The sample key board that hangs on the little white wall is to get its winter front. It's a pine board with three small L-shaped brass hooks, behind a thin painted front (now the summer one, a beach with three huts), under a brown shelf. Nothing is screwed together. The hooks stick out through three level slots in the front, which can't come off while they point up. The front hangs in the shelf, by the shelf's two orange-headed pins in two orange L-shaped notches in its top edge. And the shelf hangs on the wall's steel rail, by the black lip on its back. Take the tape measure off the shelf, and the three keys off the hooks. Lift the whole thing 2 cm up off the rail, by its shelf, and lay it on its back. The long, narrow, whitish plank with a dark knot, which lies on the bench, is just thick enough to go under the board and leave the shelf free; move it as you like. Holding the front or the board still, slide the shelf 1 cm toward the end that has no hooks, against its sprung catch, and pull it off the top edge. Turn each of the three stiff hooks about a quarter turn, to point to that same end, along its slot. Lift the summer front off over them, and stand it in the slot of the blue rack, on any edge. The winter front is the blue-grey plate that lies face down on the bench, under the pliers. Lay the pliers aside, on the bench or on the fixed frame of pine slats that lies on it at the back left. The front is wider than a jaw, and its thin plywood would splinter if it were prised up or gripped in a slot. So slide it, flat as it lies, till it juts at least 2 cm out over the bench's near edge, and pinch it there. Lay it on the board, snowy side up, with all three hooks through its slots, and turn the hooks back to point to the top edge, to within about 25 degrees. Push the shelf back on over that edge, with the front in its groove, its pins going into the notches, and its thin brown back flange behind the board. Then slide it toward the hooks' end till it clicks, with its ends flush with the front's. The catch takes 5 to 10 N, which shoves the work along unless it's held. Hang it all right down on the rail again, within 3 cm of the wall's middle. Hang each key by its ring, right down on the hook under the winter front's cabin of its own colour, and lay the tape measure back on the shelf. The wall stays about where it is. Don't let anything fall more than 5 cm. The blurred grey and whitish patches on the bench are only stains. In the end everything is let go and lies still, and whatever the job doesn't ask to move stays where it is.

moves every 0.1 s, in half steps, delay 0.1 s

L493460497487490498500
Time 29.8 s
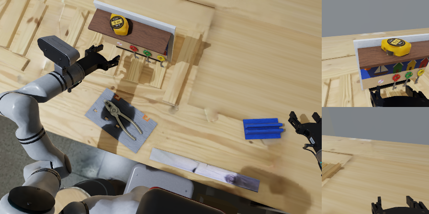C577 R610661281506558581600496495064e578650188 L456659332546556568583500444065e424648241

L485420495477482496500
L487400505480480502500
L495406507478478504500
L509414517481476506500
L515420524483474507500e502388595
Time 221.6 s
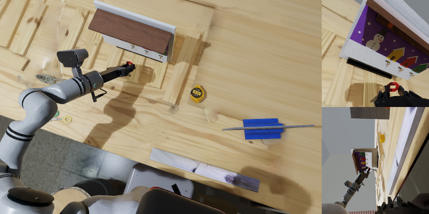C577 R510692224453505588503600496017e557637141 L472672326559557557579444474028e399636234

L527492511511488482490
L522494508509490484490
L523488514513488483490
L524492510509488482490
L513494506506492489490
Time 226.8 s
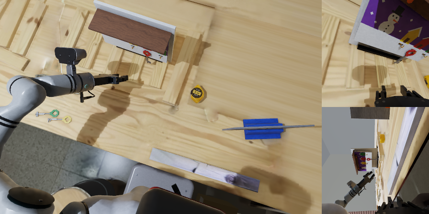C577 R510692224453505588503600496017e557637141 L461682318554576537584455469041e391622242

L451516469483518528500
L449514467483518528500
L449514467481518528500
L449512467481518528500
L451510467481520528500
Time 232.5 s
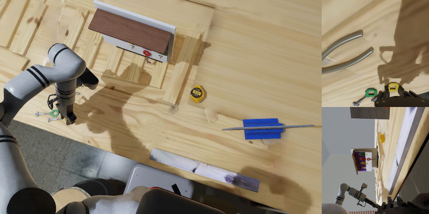C577 R510692224453505588503600496017e557637141 L408697281465587466570500429028e405609270

L500500500500500500488
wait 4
L505478503502498498490
L509458506503498495490
L525456524512490488490
L542462537516484479490
L548470540519482474490
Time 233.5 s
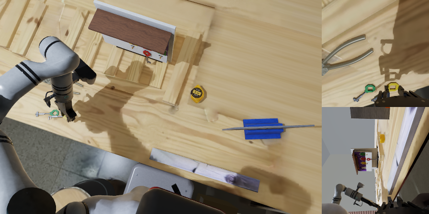C577 R510692224453505588503600496017e557637141 L412690284473591469573499432028e403605269

L548476540519480474490
L548480540519480474490
L549482542519480474490
L548484540519482472490
L546484540519482472490
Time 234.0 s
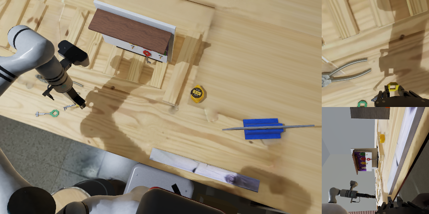C577 R510692224453505588503600496017e557637141 L426684295500599484583491445028e397602264

L544484538519482472490
L544486540519482472490
L544486538517480472490
L546486538517480472490
L546486538517482470490
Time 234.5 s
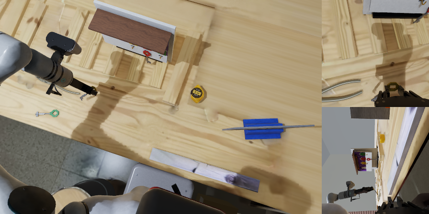C577 R510692224453505588503600496017e557637141 L438680305526597504587478456028e391604257

L546488538519482470490
L544488537519482470490
L542486537517482470490
L542486537517482470490e503552463
L544486537517482470490e507558462
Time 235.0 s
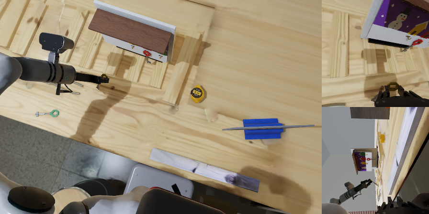C577 R510692224453505588503600496017e557637141 L449676316547585525586462465028e389612248

L541490535517480470490
L541488535519480470490
L541488533519482470490
L539488533517482472490
L539486533517480472490
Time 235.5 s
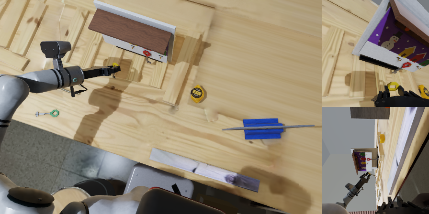C577 R510692224453505588503600496017e557637141 L459673325561565546579446471028e392626238

L539484533519480470490
L524492518511488482490
L519492515507488484490
L522488520511486484490
L526490518511488482490
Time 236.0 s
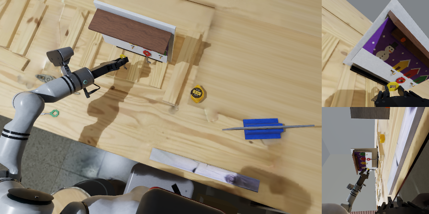C577 R510692224453505588503600496017e557637141 L467670332564546561572435474028e399637231

L516494511506494489490
L512498510503496493490
L512500512503496495490
L512500512503496495490
L510500510503496495490
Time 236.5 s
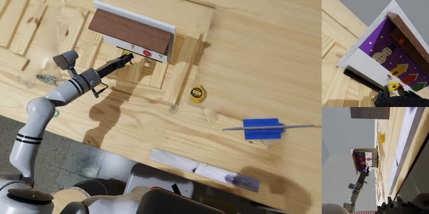C577 R510692224453505588503600496017e557637141 L471669334564538567568431475028e405642228

L510498510
L510500510504498497490
L510498510504498497490
L507500505
L503498504
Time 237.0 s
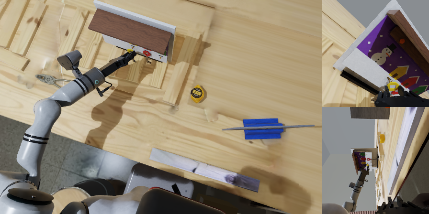C577 R510692224453505588503600496017e557637141 L473669337563535569567430474028e407644229

hold
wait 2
L503500507
L505500513502498500490
L508498519
L510500519
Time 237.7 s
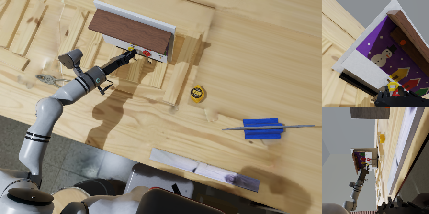C577 R510692224453505588503600496017e557637141 L473669339563534570567430475028e408644230

L507498515
L504498509
L503498507
L501504504
L500508502
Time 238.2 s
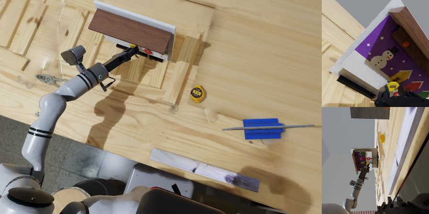C577 R510692224453505588503600496017e557637141 L475670341563534570567430474028e409644233

L500512500
L500512500
L502508500
hold
hold
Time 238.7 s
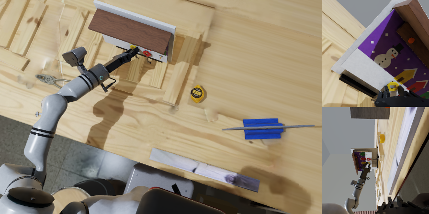C577 R510692224453505588503600496017e557637141 L475672341563534570567430474028e410645233

hold
hold
L500500500500500498515
L500500500500500498515
L500500500500500500512
hold
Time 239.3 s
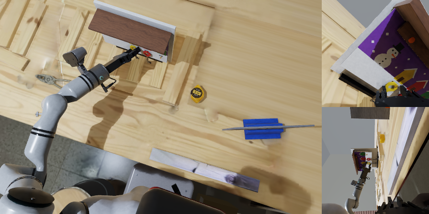C577 R510692224453505588503600496017e557637141 L475672341563534570566429475040e410645232

hold
hold
hold
L483494483
L467486466498502502500
L448502463490508514500
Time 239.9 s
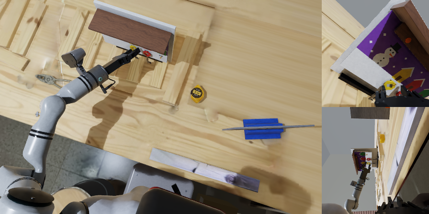C577 R510692224453505588503600496017e557637141 L473671339564534569566430474042e408644232

L445518466486514523500
L443522468485518527500
L445524468483520530500
L443522470483520530500
L443518468483520530500
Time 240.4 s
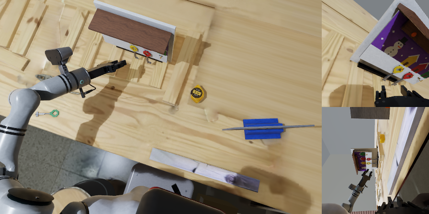C577 R510692224453505588503600496017e557637141 L460676330563555554576441472042e397633234

L443518466481520530500
L445518468481518530500
L445518466483518530500
L445516466483520530500
L444516464481520530500
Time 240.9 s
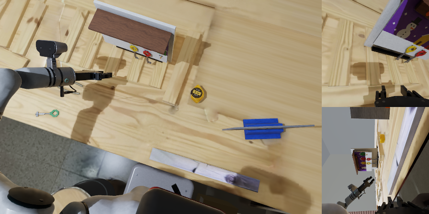C577 R510692224453505588503600496017e557637141 L446681320553578533584457467042e390620242

L445512466481520530500
L443512466483518530500
L443512466483518530500e506474533
L442512464481520530500e511478535
L445512466481520530500
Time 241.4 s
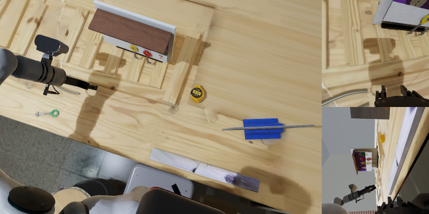C577 R510692224453505588503600496017e557637141 L432686311534594510587474458042e390611251

L443510466483518530500
L443508466483518530500
L441508466481518530500
L443508468481520528500
L443506468481520528500
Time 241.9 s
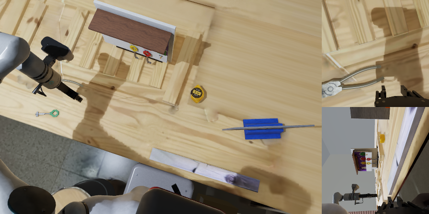C577 R510692224453505588503600496017e557637141 L417689301508599490584488446042e393606259

L445506468481518528500
L470504481489510516500
L474504482490510514500
L465504478489512516500
L465504478489510516500
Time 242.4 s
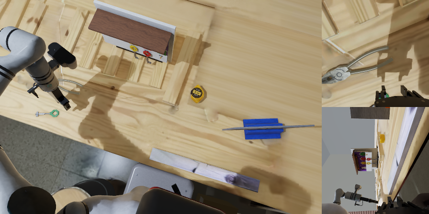C577 R510692224453505588503600496017e557637141 L406691294486597478577496437042e397605264

L482502489494506509500
L486504490493506507500
L484504491494506509500
L484502489494506509500
L488502492495504507500
